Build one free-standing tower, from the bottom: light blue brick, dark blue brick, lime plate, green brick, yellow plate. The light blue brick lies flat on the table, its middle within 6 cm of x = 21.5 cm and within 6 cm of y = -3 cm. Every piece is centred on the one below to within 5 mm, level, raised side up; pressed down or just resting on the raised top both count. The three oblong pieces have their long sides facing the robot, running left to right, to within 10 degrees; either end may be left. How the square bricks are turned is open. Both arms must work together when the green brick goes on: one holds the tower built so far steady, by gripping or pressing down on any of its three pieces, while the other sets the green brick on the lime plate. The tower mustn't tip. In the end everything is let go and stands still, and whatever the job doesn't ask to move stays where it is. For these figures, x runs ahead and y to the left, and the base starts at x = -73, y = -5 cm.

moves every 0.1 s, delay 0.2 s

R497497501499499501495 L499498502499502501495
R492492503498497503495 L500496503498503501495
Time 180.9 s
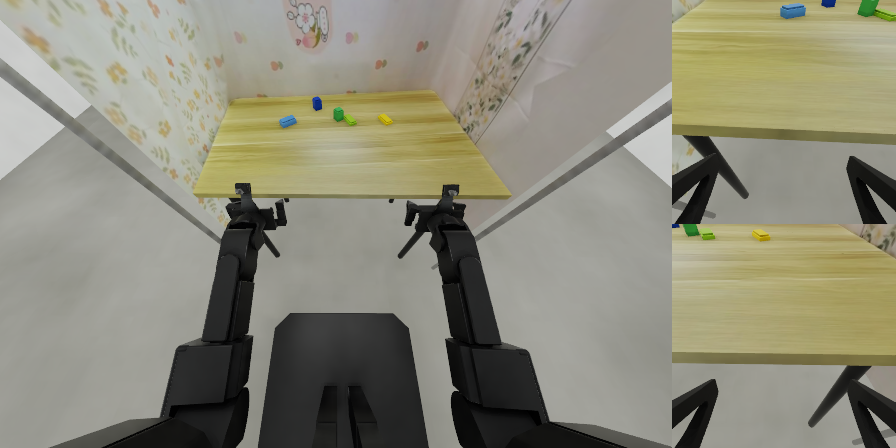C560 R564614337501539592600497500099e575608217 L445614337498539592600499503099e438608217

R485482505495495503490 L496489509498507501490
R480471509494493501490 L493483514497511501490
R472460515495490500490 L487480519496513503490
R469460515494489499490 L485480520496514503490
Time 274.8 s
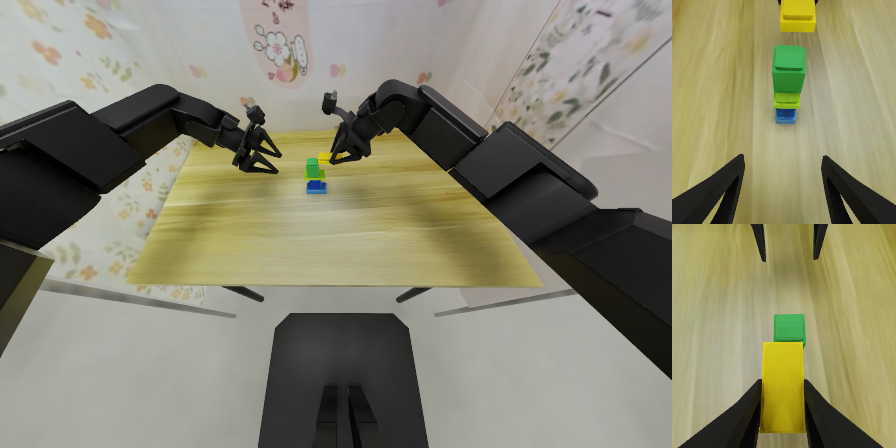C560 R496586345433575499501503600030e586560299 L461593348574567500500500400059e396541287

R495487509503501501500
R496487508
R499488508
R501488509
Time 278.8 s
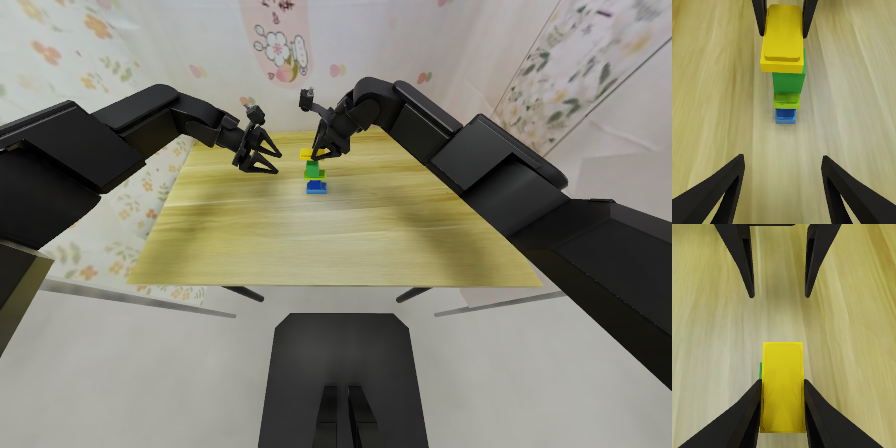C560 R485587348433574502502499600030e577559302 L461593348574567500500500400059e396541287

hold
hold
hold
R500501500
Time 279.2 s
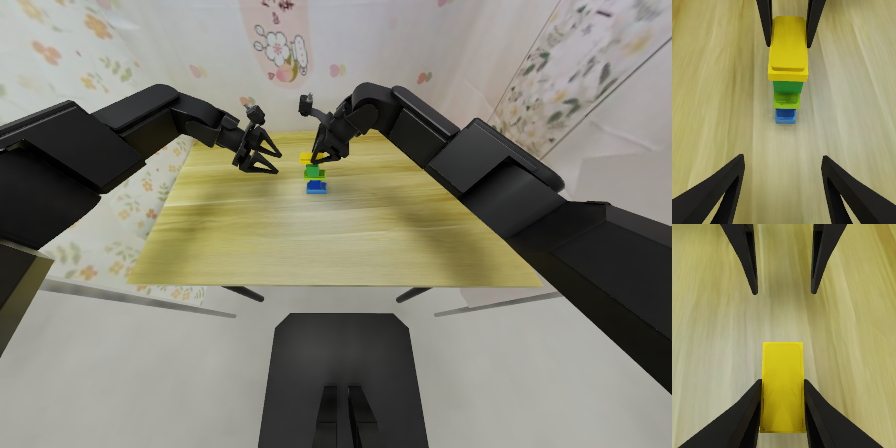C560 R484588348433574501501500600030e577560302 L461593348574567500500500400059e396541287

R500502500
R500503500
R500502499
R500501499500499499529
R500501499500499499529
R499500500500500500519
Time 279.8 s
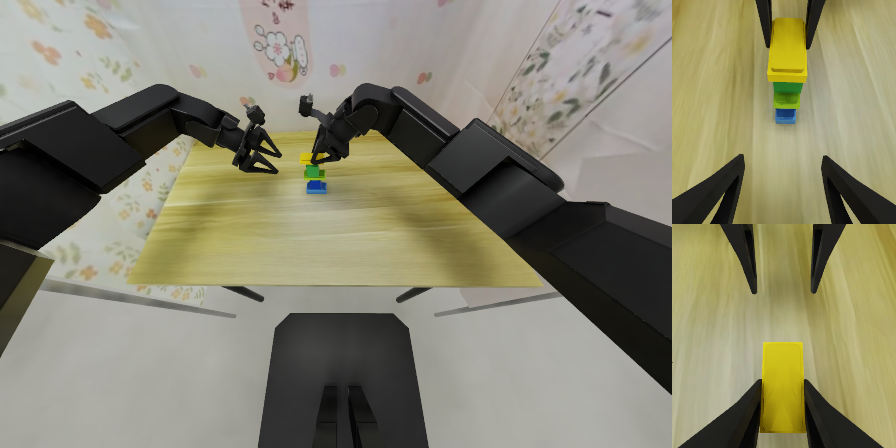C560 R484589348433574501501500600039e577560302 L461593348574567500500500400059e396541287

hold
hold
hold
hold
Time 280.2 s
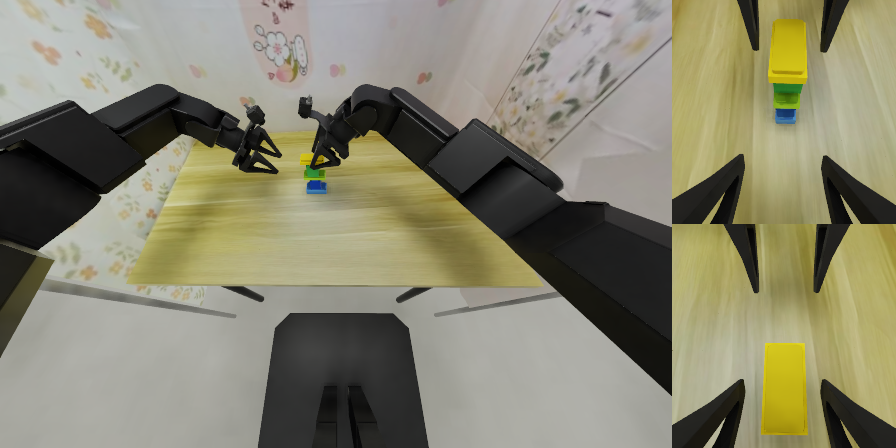C560 R484589347433574500501500600057e577560302 L461593348574567500500500400059e396541287

R503497500
R507495500
R517490501
R524484500
R532484503
R530485504
R523485502
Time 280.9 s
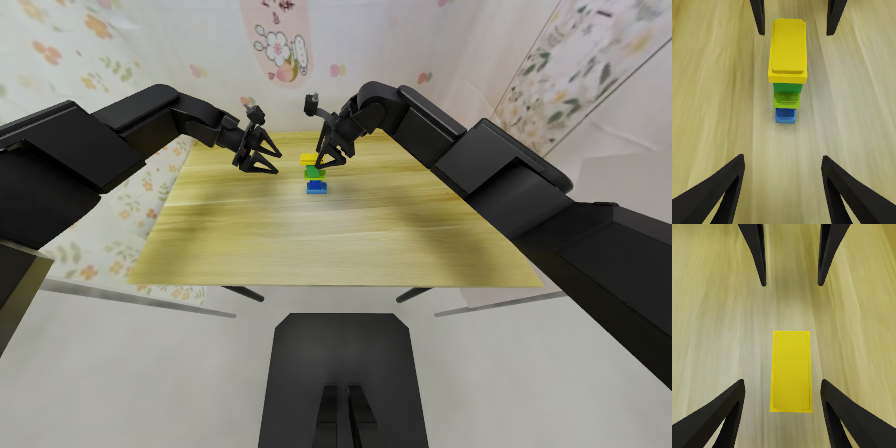C560 R491587346433575499500502600057e581559301 L461593348574567500500500400059e396541287

R516485502
R514486503
R513487503
R512488503
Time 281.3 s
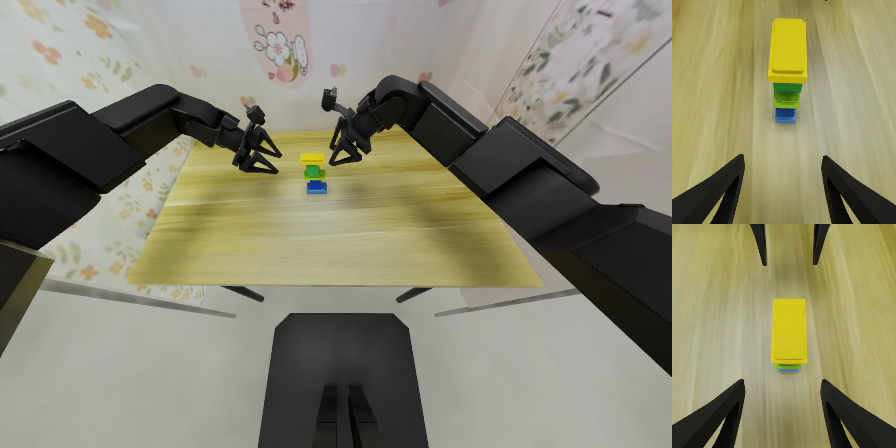C560 R497585346433574499500502600057e587558300 L461593348574567500500500400059e396541287

R511489503
R511488502
R509489502
R509489503
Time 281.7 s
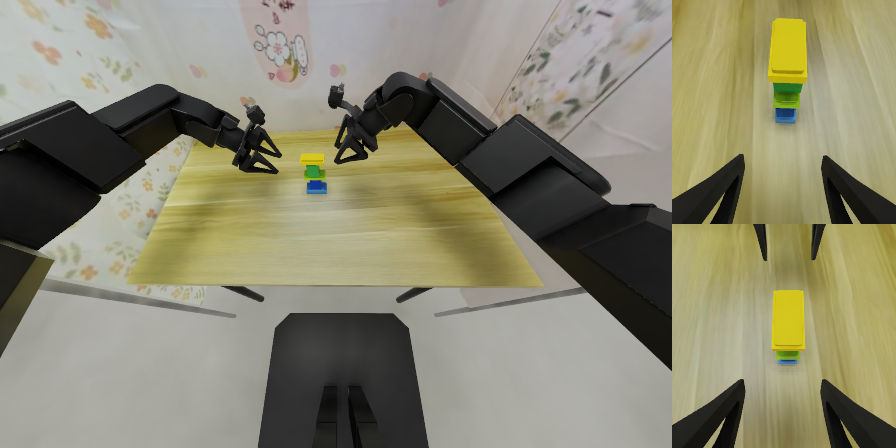C560 R500583346433574499500502600057e589557299 L461593348574567500500500400059e396541287

R509489503
R508489503
R506491503
R504491502
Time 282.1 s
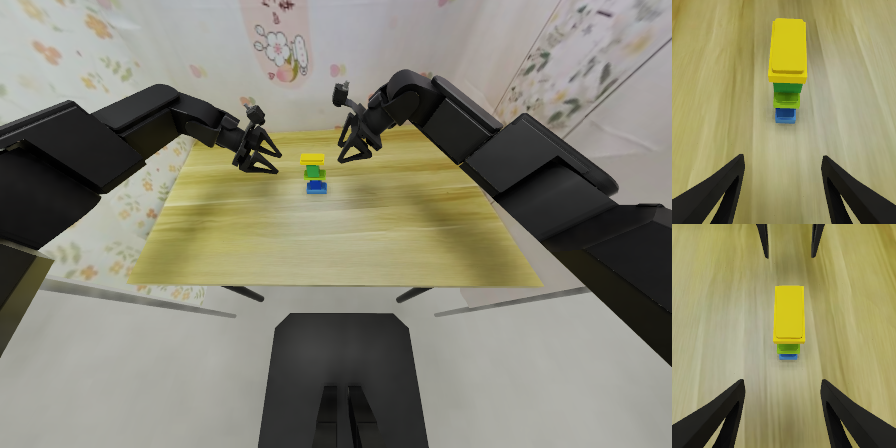C560 R502583347433575499500502600057e591557299 L461593348574567500500500400059e396541287

R503492502
R503492502
R503492502
R503493502
R502496501
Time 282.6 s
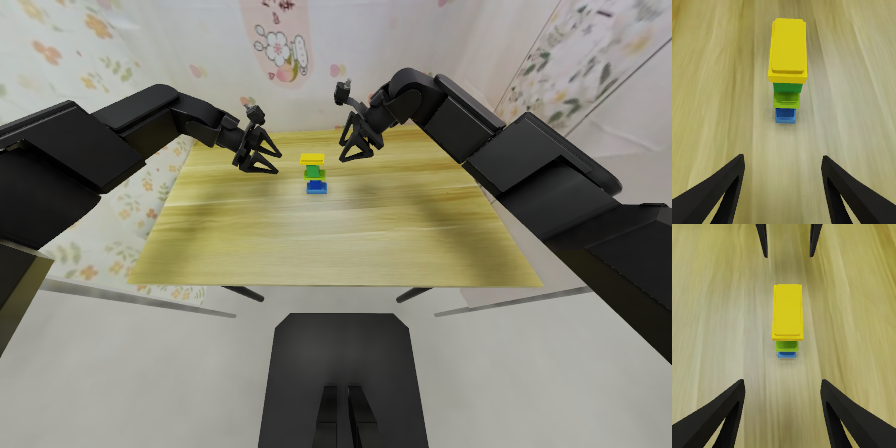C560 R503581347433574499500501600057e591556299 L461593348574567500500500400059e396541287

hold
hold
hold
hold
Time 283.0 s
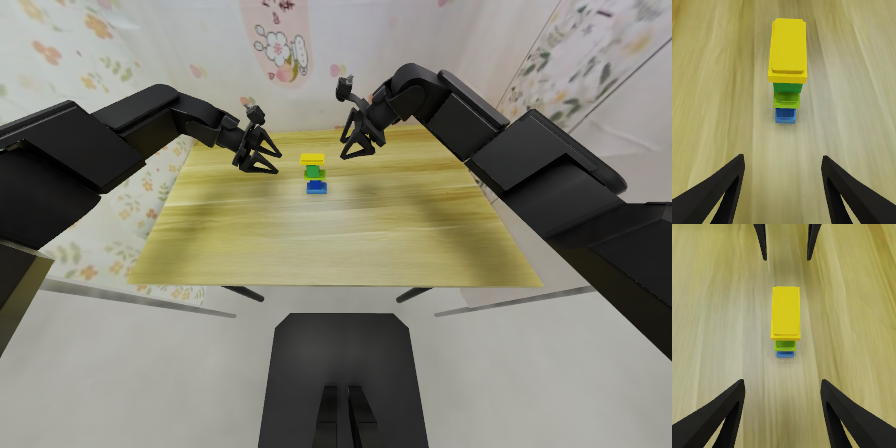C560 R503580347433574500500500600057e592556299 L461593348574567500500500400059e396541287

hold
hold
hold
hold
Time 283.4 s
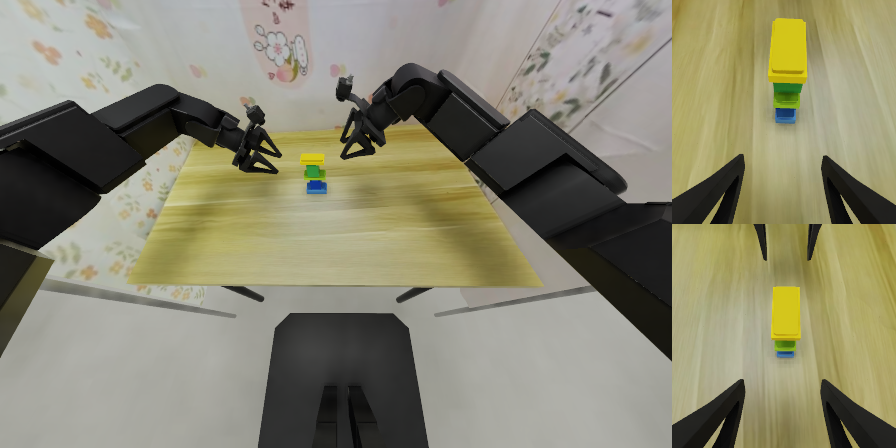C560 R503580347433574500500500600057e592556299 L461593348574567500500500400059e396541287

hold
hold
hold
hold
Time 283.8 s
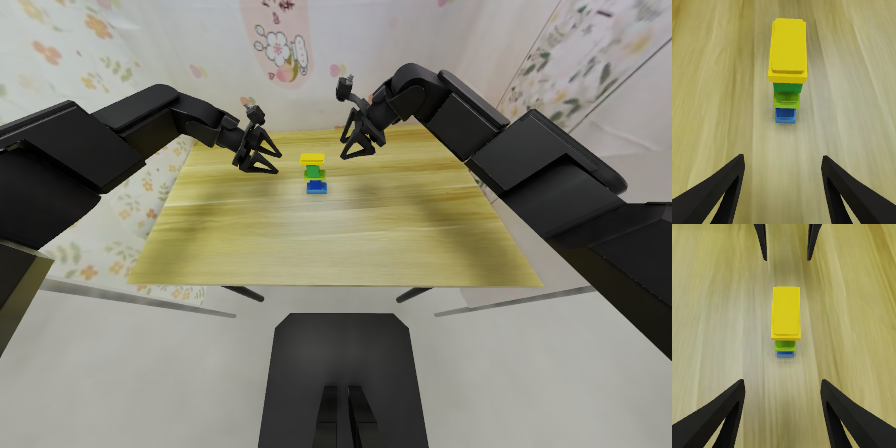C560 R503580347433574500500500600057e592556299 L461593348574567500500500400059e396541287

hold
hold
hold
hold
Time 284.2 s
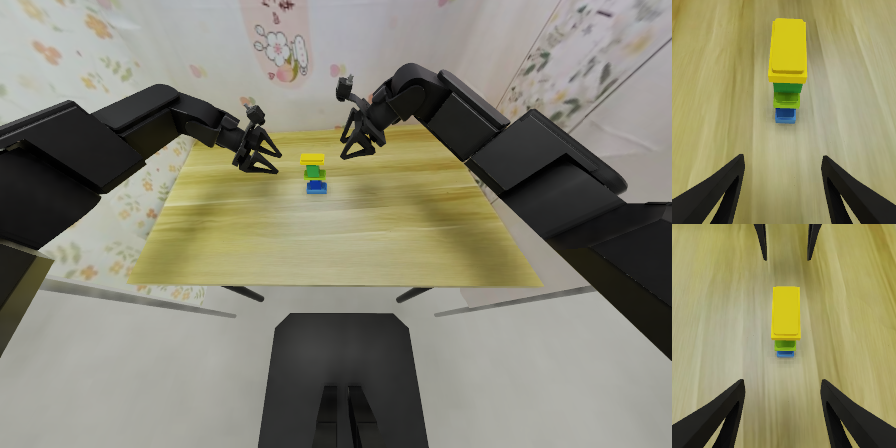C560 R503580347433574500500500600057e592556299 L461593348574567500500500400059e396541287

done
